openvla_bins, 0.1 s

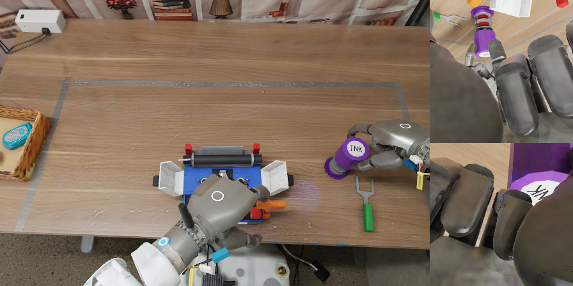R 340 25 734, -15 41 90, -5 90 -42, 57, tips -70 -131 232, -67 -203 233, -30 -138 134, -6 -138 134, 8 -149 123. L 77 140 576, 36 35 86, 20 -93 30, 58, tips -72 131 223, -72 202 224, -35 150 122, -17 156 123, 5 158 114. Camera 778, -1 -44 -90

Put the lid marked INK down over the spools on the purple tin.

127 129 129 127 127 129 115 128 128 128 128 128 128 128 128 128 128 128 128 128 128 128 128 128 128 128 128 128 164 128 128 128 128 128 128 128 128 128 128 128 128 128 128 128
